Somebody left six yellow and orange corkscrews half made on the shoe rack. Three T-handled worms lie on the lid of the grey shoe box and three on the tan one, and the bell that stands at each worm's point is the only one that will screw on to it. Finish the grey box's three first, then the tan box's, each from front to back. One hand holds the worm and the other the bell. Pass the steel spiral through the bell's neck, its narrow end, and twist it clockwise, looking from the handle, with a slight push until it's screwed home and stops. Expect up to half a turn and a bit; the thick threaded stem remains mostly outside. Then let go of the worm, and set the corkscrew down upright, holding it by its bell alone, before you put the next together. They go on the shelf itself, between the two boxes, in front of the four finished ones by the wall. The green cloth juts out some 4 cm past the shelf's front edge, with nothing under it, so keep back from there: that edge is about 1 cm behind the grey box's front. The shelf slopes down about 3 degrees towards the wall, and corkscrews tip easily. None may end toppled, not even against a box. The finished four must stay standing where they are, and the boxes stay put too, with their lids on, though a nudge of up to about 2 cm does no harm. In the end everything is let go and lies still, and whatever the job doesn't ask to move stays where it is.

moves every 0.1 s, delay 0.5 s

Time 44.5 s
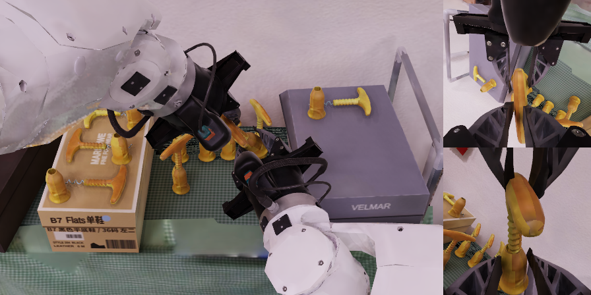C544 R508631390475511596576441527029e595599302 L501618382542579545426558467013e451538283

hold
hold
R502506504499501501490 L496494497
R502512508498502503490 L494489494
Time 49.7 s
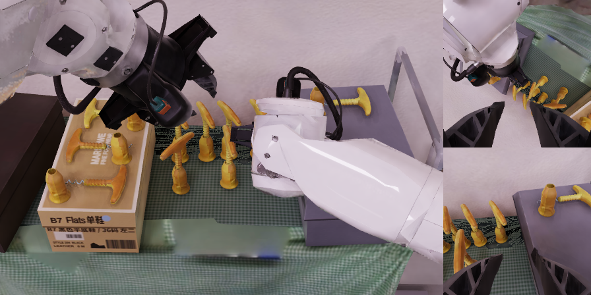C544 R527645407511568573599500485039e579607311 L492601372542579545426558467036e444533269

R533498517495507499500
R515499509498503499500
R505499503
hold
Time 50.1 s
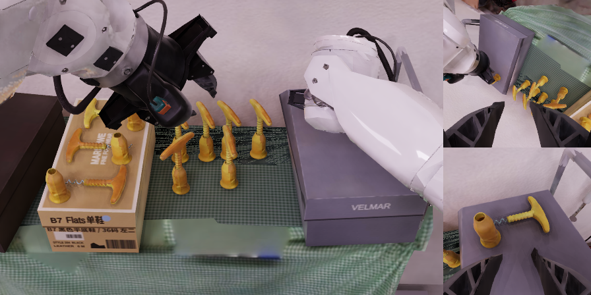C544 R550644419522575562596496471039e576603312 L492601372542579545426558467036e444533269

hold
hold
R501504503
R502508506
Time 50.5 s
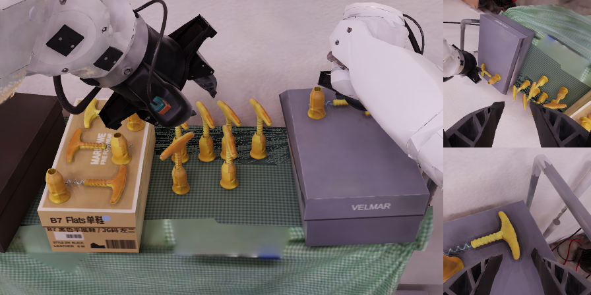C544 R559644423526577558594494466039e571600314 L492601372542579545426558467036e444533269

R505515509
R506518512
R506516510499501500500
R505512507
R503507503
R502503500
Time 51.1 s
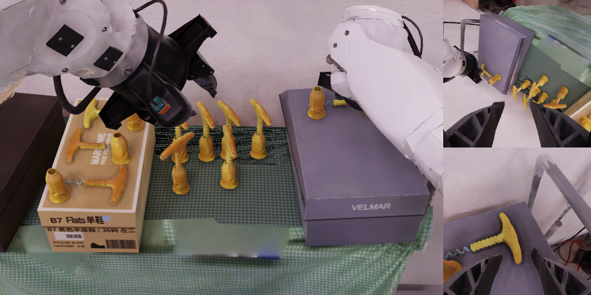C544 R559646426526577559594494466039e569600315 L492601372542579545426558467036e444533269

hold
hold
hold
hold
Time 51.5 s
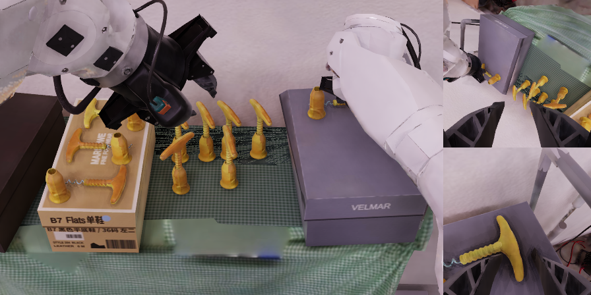C544 R561651429526577558594494466039e563601316 L492601372542579545426558467036e444533269

R500501500500500500461
R500500500500500500461
R500500500500500500476
R500500500500501500487
R500500500500501500487
R499500500500500500487
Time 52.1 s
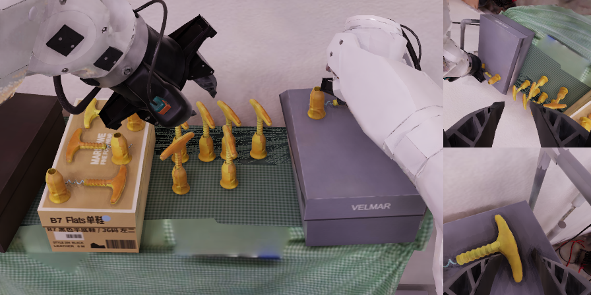C544 R561652429526577558594494466032e562601316 L492601372542579545426558467036e444533269

R500489501 L499500500496493496500
R499478503 L499500500493486492500
R497459504501499499490 L498501501488478487500
R494449503502498497490 L499501501484471483500
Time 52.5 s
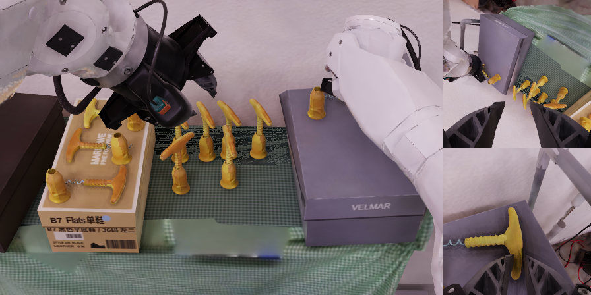C544 R561652429527577558594494465013e561601316 L492601372542579545426558467036e444533269

R484452492508490486490 L498501502483469482500
R474463480512483475490 L499501500483470482500
R466473470514477468490e559499486 L500500500487477486500
R463476466515475465490e546495486 L501500500490483490500
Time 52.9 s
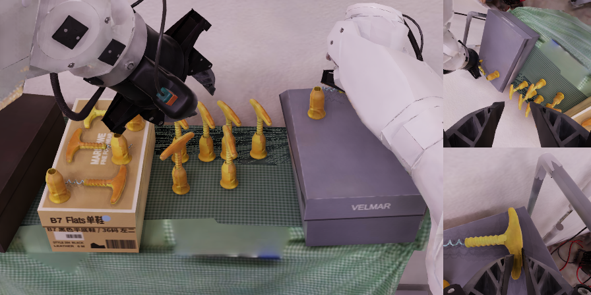C544 R561644430527577558594493466013e562598316 L492601372543579544442562446036e444533269

R464482465514476466490e533493487 L501500500495491495500
R467487468512478469490
R470488470512480470490
R470489470512480470490
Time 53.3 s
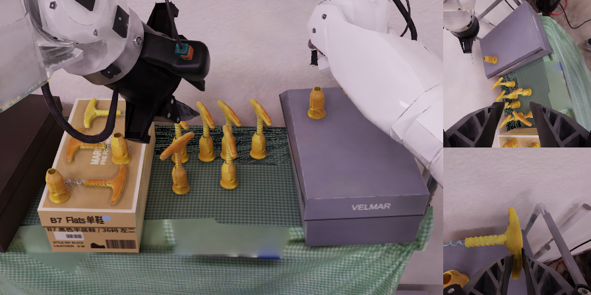C544 R554627426535560572593470480013e571594314 L491601373543579544487553416036e443533270

R471489470512480470490
R472489471512480470490e507477492
R471490471512481470490e503471491
R472489470513481470490
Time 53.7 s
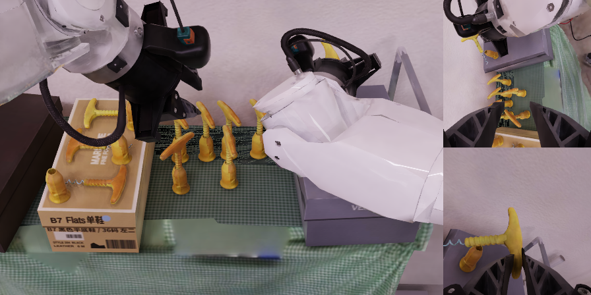C544 R540620413529528592572431498013e583591309 L491601373543579544496550413036e443533270

R471490470512480470490
R472490471512481470490
R473489471513482470490e485455487
R472490471513481470490e477450484
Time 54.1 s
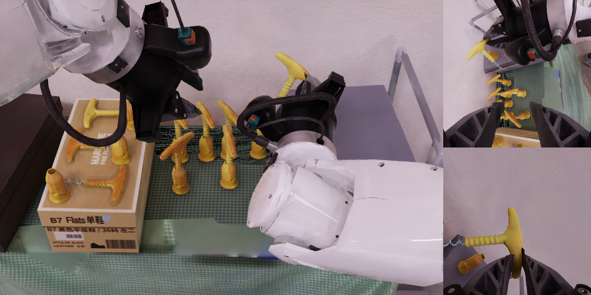C544 R528615402510504599540408500013e586585306 L491601373543579544496550413036e443533270

R472488471513481470490
R474489472513482470490
R479491478510485476490
R485492484508489482490
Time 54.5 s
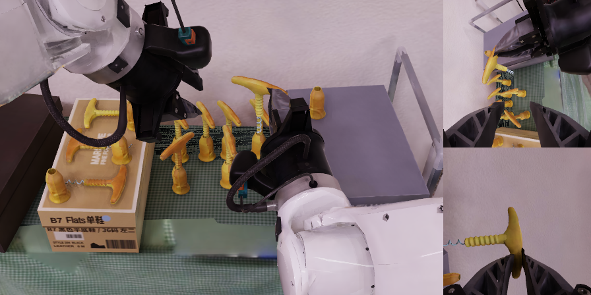C544 R515610390479488597499401487013e585572301 L491601373543579544496550413036e443533270

R492495492505495491490
R498498498501499497490
hold
hold
